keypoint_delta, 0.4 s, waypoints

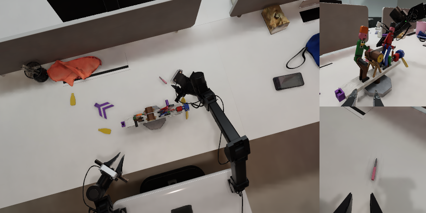R 75 1231 316, -66 66 37, 54 7 84, 22. L -173 1144 -37, 52 3 85, 85 -1 -52, 19. Camera 1353, 0 99 16, 100 0 0

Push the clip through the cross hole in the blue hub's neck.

R460530503535526524554519521 L500500500504500498496500502
